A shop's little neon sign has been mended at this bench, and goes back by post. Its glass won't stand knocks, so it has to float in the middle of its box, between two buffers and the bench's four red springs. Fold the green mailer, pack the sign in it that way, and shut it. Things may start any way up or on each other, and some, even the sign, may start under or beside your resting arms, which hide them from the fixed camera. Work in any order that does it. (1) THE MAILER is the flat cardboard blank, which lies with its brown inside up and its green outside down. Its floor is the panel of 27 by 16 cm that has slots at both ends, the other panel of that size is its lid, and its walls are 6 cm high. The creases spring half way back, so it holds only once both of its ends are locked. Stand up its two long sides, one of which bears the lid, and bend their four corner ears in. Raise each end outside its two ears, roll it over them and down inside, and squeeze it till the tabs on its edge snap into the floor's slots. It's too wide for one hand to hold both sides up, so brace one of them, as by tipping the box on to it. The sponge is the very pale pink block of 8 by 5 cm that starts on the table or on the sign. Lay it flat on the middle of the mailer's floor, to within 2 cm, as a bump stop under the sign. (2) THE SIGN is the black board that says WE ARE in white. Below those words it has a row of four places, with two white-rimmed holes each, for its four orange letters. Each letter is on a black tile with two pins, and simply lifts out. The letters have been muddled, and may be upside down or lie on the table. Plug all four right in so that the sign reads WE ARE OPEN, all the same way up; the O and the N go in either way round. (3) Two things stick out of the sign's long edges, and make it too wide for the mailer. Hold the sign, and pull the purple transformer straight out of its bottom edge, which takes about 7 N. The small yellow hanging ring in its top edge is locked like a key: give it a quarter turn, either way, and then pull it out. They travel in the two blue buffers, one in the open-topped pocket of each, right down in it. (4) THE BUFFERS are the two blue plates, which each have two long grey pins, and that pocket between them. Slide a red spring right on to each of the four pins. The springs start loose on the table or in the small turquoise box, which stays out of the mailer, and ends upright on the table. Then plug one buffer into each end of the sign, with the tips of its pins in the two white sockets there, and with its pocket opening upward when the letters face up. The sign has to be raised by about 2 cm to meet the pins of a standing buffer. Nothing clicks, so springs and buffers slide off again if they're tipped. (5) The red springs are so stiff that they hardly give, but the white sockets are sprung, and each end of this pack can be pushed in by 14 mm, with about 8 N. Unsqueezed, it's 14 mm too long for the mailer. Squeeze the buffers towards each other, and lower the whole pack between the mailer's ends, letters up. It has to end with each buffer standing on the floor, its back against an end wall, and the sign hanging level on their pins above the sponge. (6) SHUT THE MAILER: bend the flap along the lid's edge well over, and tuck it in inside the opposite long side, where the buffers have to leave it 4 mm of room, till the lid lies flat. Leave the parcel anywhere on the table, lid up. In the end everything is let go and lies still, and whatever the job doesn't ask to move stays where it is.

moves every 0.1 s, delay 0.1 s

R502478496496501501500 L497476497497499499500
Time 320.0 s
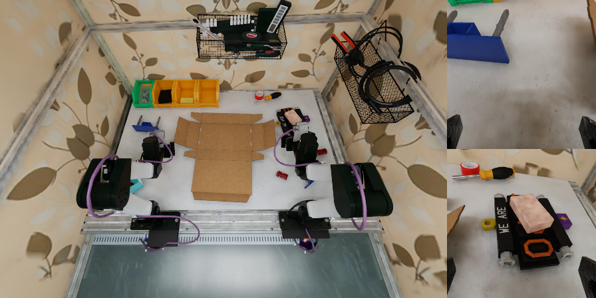C561 R581684376511536593598483495093 L420696372485555582598515508092

R504455492492502502500 L495452493495499498500
R505449489489502503500 L491440488491498496500
R506450490489503504500 L488438485488497495500
R507482482480504505500 L484464472477497493500
R507510475471504506500 L484488460467497491500
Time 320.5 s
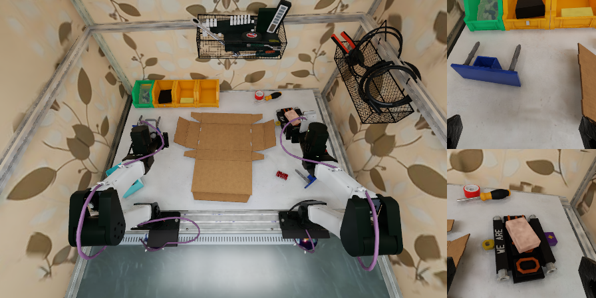C561 R582665375512538592599484494093 L418675372484555582599513510092

R505512477475503505500 L489501462471498492500
R505497476478504506500 L491492461473499491500
R505488476480504507500 L492484461474500491500
R504485480484504507500 L493481469479500492500
R505484478483504507500 L491476470479500492500
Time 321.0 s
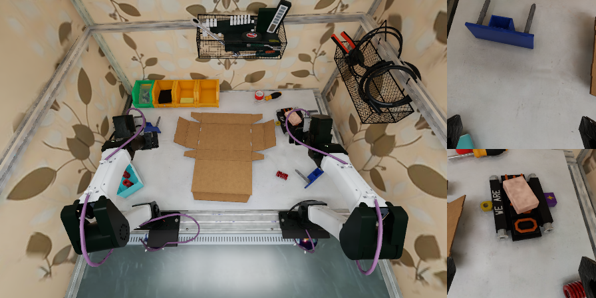C561 R584667368513563576599487494093 L411668362486578560599508513092

R504488474480504507500 L493482465475500491500
R503490477482503507500 L494486468478500492500
R503489478481504507500 L493480467478500492500
R502494476480503507500 L495481465479500491500
R502494477480503507500 L494480467479500491500
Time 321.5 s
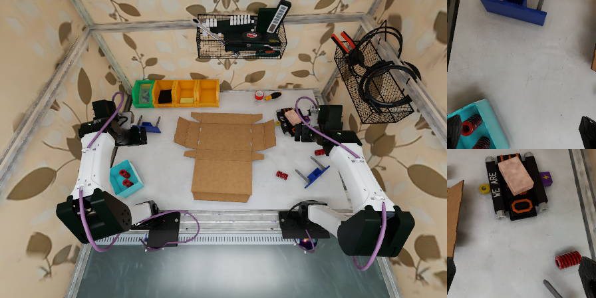C561 R586662362512577563599491492093 L406659354490590541599504515092

R503490476481504507500 L498487475485501493500
R503490475481504507500 L504495480489502495500
R502490475482504507500 L507500485493503496500
R500493479486503505500 L505498491496502497500
R499494480487503505500 L503497495498502498500
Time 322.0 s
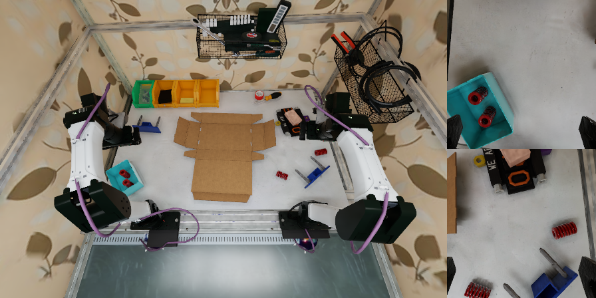C561 R588659356509588546599495490093 L404656348494596528599501516092

R499494483489502505500 L502496497
R500491485489503505500 L502496498
R501491486490503504500 L502495499
R500491486491502504500 L502496499
R500492487492502504500 L502495499
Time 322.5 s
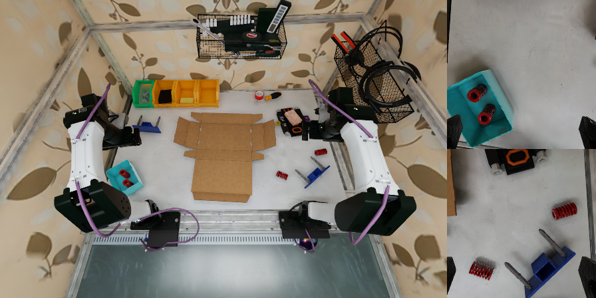C561 R588657352507594534599496489093 L405656347495596526599501516092

R500492488492502504500 L502495499
R500493491494502503500 L502495499
R499495493496501503500 L501495500
R498496494498501502500 L501495500
R499495495 L501496500
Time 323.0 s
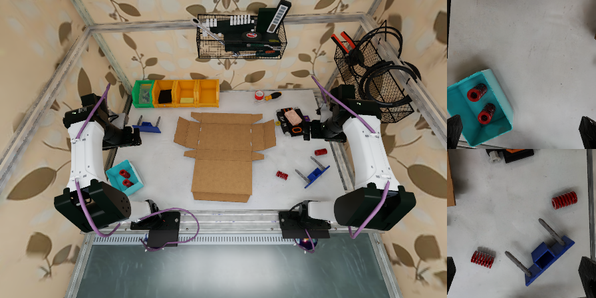C561 R588657350506596528599498487093 L405656347495596526599501516092

R499495496 L501497499
R499495496 L501497499
R499495496 L501497499
R499495496 L501497499
R499495496 L501497499
R499495498 L501498500
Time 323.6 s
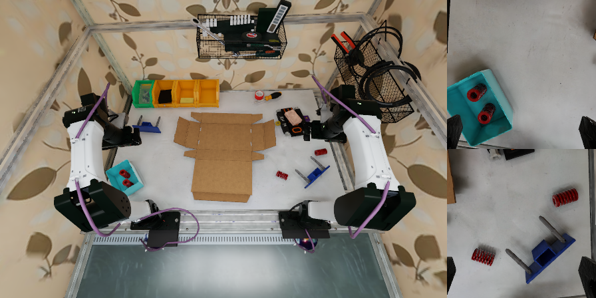C561 R588656349505596527599498487093 L405656347495596526599501515092

R499496499 L500498500
R499497500 L500498500
R500497500 L500498500
R500498500 L500498500
R500498500 L500498500
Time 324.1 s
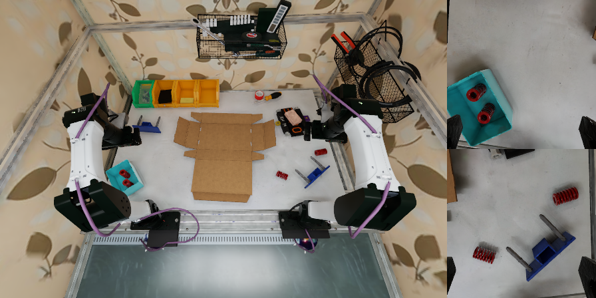C561 R588656349505596527599499487093 L405656347496596526599500515092

R500498501
hold
R500498501
R500498501
hold
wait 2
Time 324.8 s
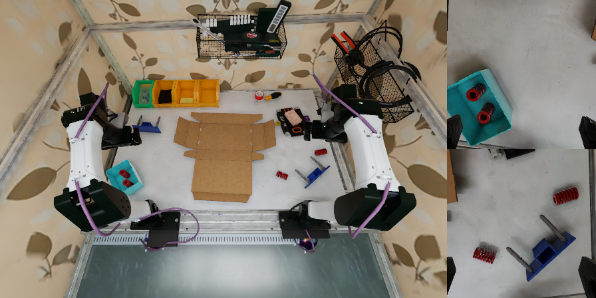C561 R588656349505596527599499487093 L405655347496596526599500514092

hold
hold
hold
R488509501500499502460 L511508504503501499460
R477518502501499504460 L523517508506502498460
R466526503501498505471 L534526512509503497471
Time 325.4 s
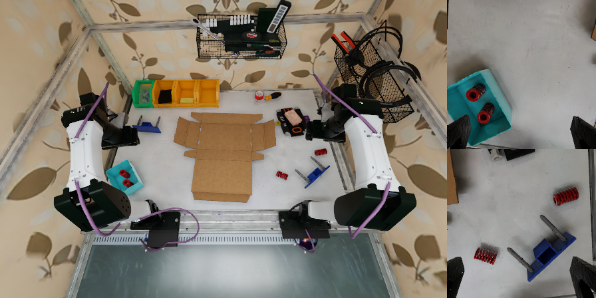C561 R588656349504596527599500486067 L405656347497596526599500514066

R469527503501498505500 L532523512509503498500
R469525505503499505500 L531520516512501497500
R470525508504500506500 L530519519513500497500
R464529507504499506500 L535526519514500496500
R470524506504499505500 L529520517512500496500
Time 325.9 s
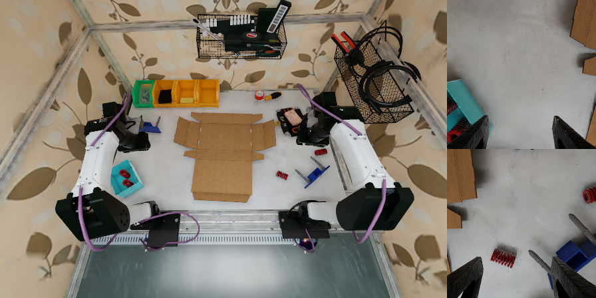C561 R576665349498597526599505488051 L417666349501595532600496508050

R470524507504500506500 L528518519513499495500
R470525508504500506500 L529518521513499495500
R464529508503500507500 L535524521514500494500
R469525506503499506500 L531519517512501495500
R469527507502499506500 L529517518512500493500
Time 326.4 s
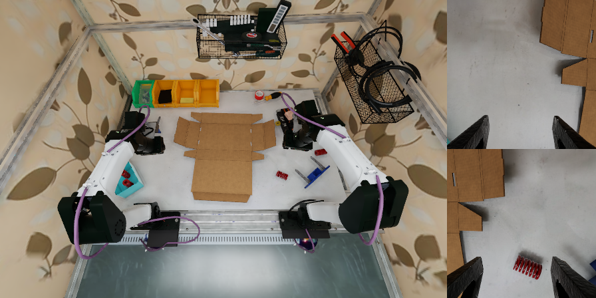C561 R565673350491596528599512491051 L429676352508592539600491503050

R469530507501500506500 L530515521514500492500
R463536506500499506500 L536521520514501491500
R469531504500499505500 L532519516511501492500
R470530505500499506500 L532517517511501491500
R473527506501500506500 L529516519510500491500
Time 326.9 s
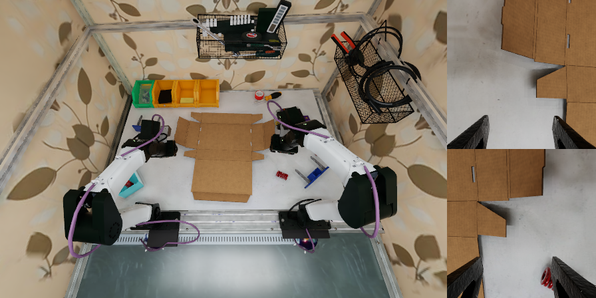C561 R554682352485595527598518492051 L440684356515587547599484497050

R472527505500499506500 L530519517510501491500
R473527502500498505500 L528518514508502492500
R478523502500498504500 L524513513508501493500
R484518501500499503500 L518506511508500494500
R489518500 L513507508507499495500
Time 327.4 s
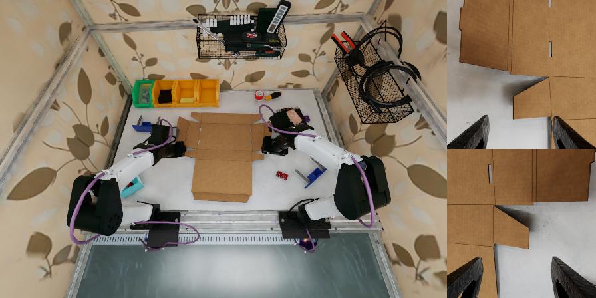C561 R545688354479594527597524492051 L448690360522583551597477494050

R493519499 L509509505505499496500
R495521497 L506512504503499497500
R496522496 L506513503502499498500
R496521496 L505512502503500498500
R496519497 L505511501503499498500
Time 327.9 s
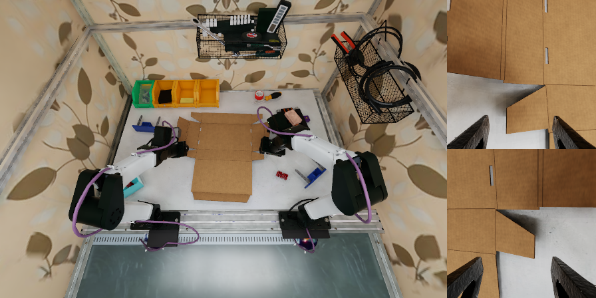C561 R544692355478594527596525491051 L450693362524581554597476494050

R496518497 L505510500503500498500
R497515496 L505507500502500498500
R497513495 L505505500
R497512494 L505503499
R498512494 L504503499
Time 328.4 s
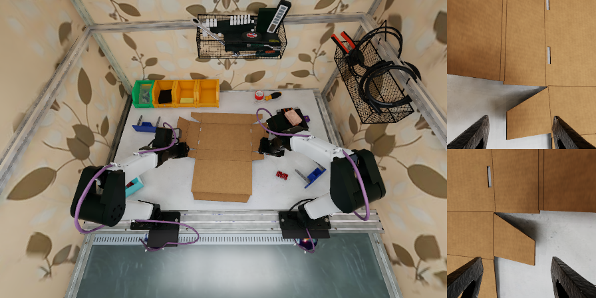C561 R544694356478593528596525491051 L450695363524581554597475493050

R498512493 L504503499
R498512493 L504503499
R498512493 L504503499
R498512493 L504503499
R498512493 L504503498
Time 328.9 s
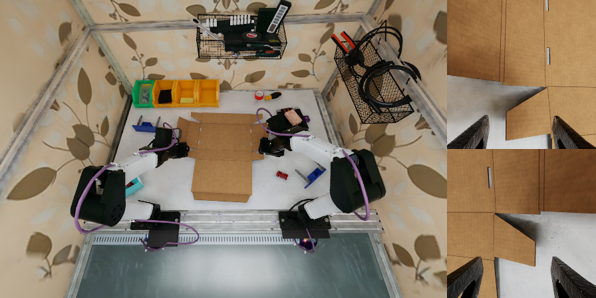C561 R544694356478593528596526491051 L450695363525580555597475493050

R498512493 L503502498
R498512493
R498512493
R498510493
R499506497
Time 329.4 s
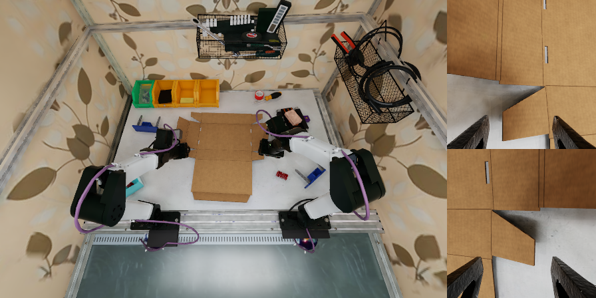C561 R543696355478594527596525492051 L451696362525580555596474493050

hold
hold
hold
hold
hold
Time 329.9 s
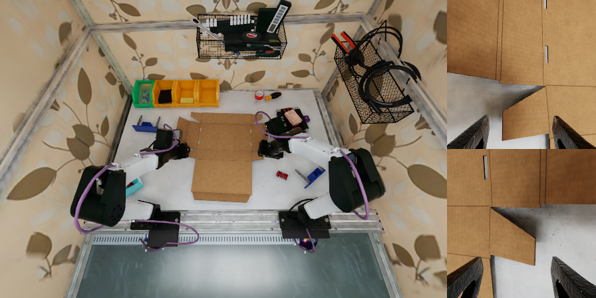C561 R543696354478594527597525492051 L451696362525580555596474493050

R499514499 L501513500
R497528499 L502526500
R496531499 L503529500
R494526502 L504524502
R486507508503500501500 L511506506503499500500
R479495510505501502500 L517494509505498500500
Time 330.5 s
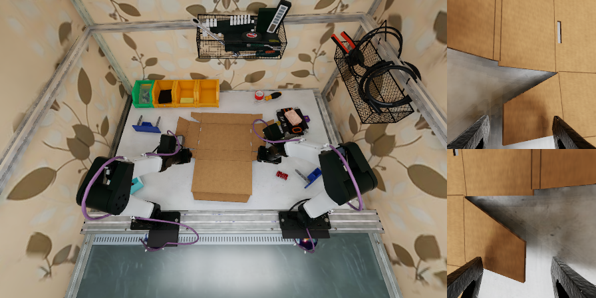C561 R543706352479595523597523493051 L452705360526581552596474493050

R476484509504501499500 L519487506506497502500
R476475510503502495500 L517481505507496505500
R477474513503502489500 L515479506512495508500
R474477512503501485500 L519478506517496510500
R481493508502501483490 L517485505518497510490
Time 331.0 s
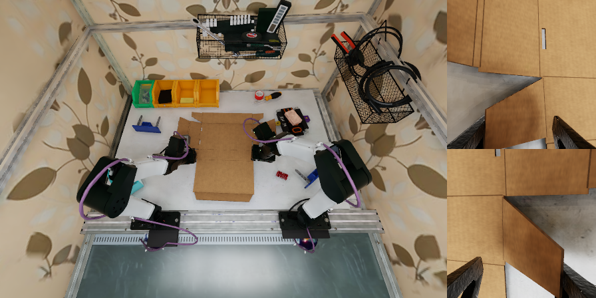C561 R534703354484595525598518495051 L459703360520579558598481492050

R497507503499504482490 L506492507518495510490
R508512502499505484493 L497497507516493509493
R508507503500505488500 L494498509513493507500
R506499505502503492487 L493499509512494506500
R503493507503503495487 L493500509512494505500
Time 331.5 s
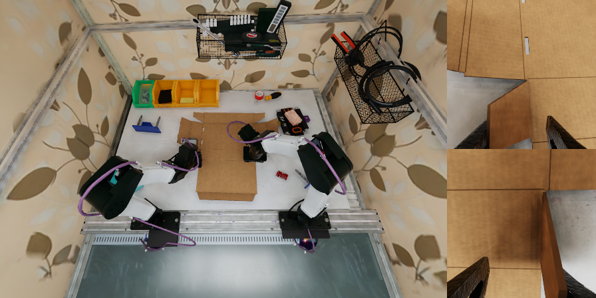C561 R531707353499597522600503495040 L464702359514570570599491489040

R502490508503502497491 L494502508513495505500
R500490508503502497500 L495504507512496506500
R500490508503502497500 L495502508513496505500
R500490508503502497500 L496497509512496505500
R501491507503501497471 L496494509510497504488
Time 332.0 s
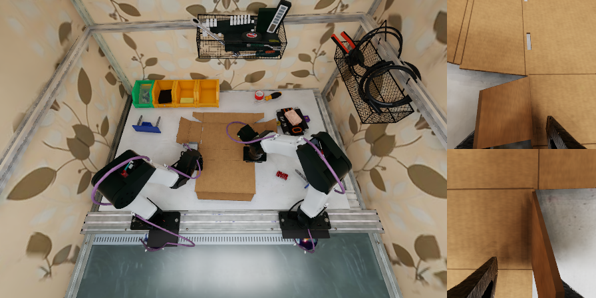C561 R531708353500597523600501494029 L463707359509564576600496491040

R502491507503501497471 L496491509508497503488
R501491507503501497485 L495492508506498503492
R501491507503501498500 L495494506505498503500
R501491507503501498500 L495496505504498504500
R501491507503501498500 L495497505503498504500
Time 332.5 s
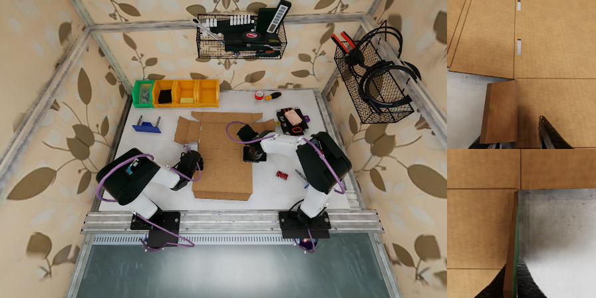C561 R531707353501597523600501493003 L464705360509559580600496492028

R501491507503501498499 L495497505503498504472
R501491507503501498499 L495497504502498504472
R501491507503501497499 L496497504502499504485
R500492507503500498499 L498498504502500503500
R500492507503500498499 L498498504502500503500
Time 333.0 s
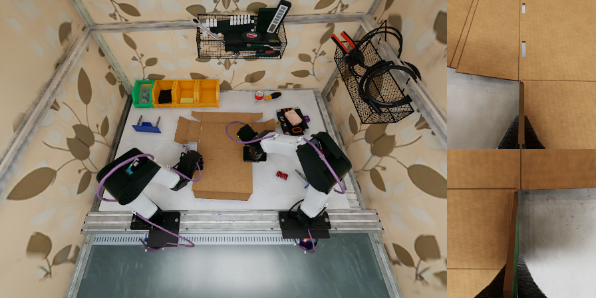C561 R531707353501597523600500493003 L463705361507558581600497493002

R501494506 L498498503501500503500
R501494506 L498498503501500503498
R501494506 L498498503501500503498
R501494506 L498498503501500503498
R501494506 L498498503501500503498
R501495506 L498498503501500503498
R501495505 L499498503501500503498
R501497505 L499499503
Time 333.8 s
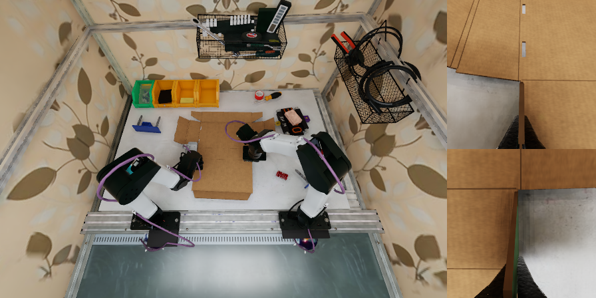C561 R531706354502597523600500493003 L462705361507558581600497494002

R501497505 L500499503
R502497504 L499499503
R502497504 L500499502
R502498504 L500499502
R502498504 L500499502
R502498504 L500499502
R502498504 L500499502
R502498504 L500499502
R502498504 L500499502
R502498504 L500499502
R501498503 L500500502
R501498503 L500500502
R500498502
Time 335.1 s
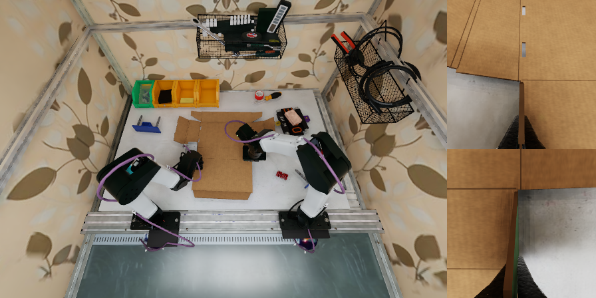C561 R531706354502597524600499494003 L462705361506557582600498494002

R500498502
R500499501
R500499501
hold
L499502500
L498503499
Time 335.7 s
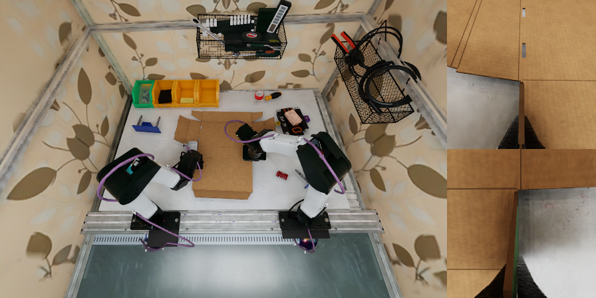C561 R531706354503597525600498493003 L463704362506557582600499493002

L498503499
L498503498
R503499484500498501499 L501503484
R506500468500497501499 L504503469499498501498
R511500453500496501499 L505504455499497500498
R512501444499495501499 L504504447498496499498
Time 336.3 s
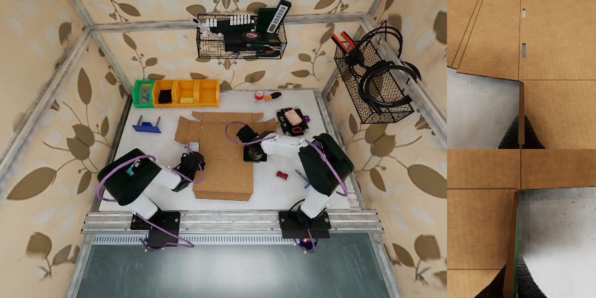C561 R533705351503597526600498493003 L464704358505556583600501493002

R510502443499494501499 L501504447498494498498
R510504442498493500499 L499505447497493498498
R506506456497493500499 L498507447496492498498
R501505471497493501499 L496508447496492497498
R498505485496494501499 L492508463496492497498
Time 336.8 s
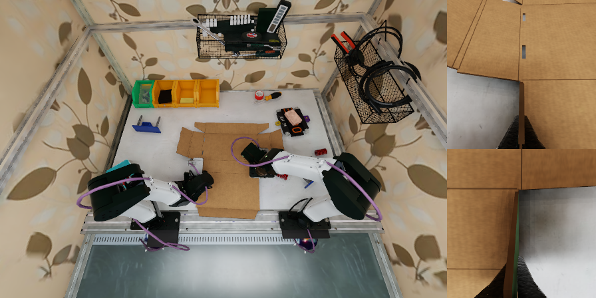C561 R537704334503596528600498495003 L468703340503554584600502495002

R499506491496496501499 L494506478496495498498
R499505494497498502540 L496504489497497499498
R499505495497499502540 L497504493497499500498
R499505494497500502540 L497503494497499499498
R501506493496500501530 L498501497498498497498
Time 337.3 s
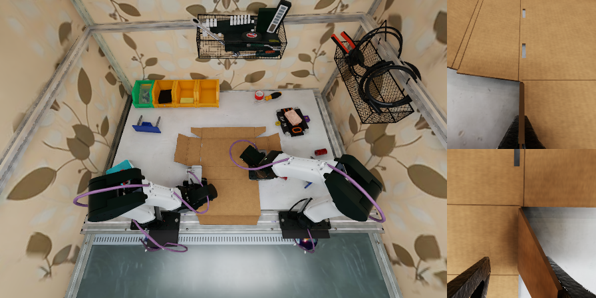C561 R536704332502596528600498500042 L467704333500556583600503498002

R502506492496500501526 L499501498498498497498
R502506492496500501514 L499500498499498497498
R502506491496500501500 L499500498499498496498
R503506491496500501500 L499499498499498496498
R503507491495500501500 L499499498499498496498
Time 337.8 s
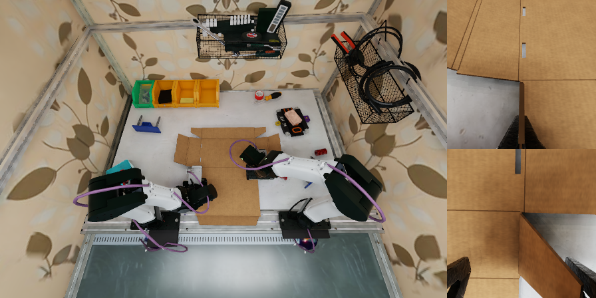C561 R536704333501596529600498500070 L467705333500556583600503498002

R503484493495499501500 L499499498499498496498
R504462494495498501500 L499500498499498496498
R498458513497485501500 L499499498499498496498
R492464529498472502500 L499499499499498497498
R490488543497457500500 L499500499499498497498
